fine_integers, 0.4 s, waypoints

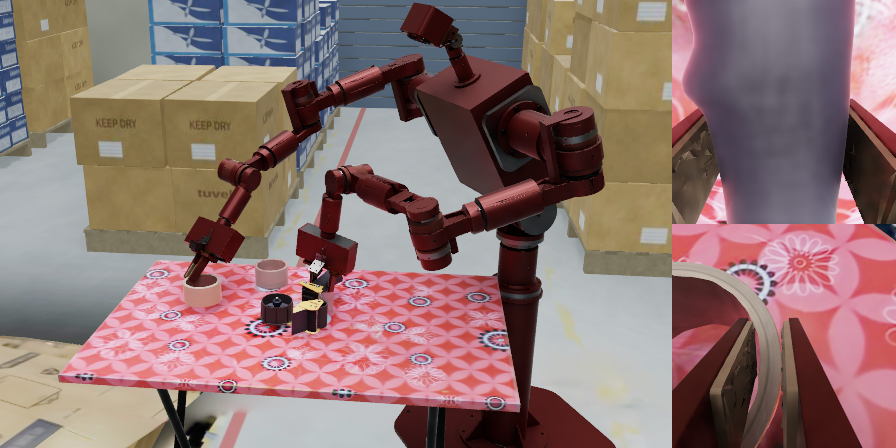R 713 -105 67, 63 31 -71, 44 -90 0, 9. L 417 5 42, 5 -19 -98, 62 -76 18, 42. Camera 991 1675 845, -32 -88 -34, -94 34 0
71314,-10519,6741,-26821,-6196,-11070,912,41704,477,4195,27794,9804,-290,4224

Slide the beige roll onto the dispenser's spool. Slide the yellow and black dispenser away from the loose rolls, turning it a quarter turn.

70840,-9514,8658,-25929,-7587,-10980,0,40451,1864,4201,28901,5959,-679,0
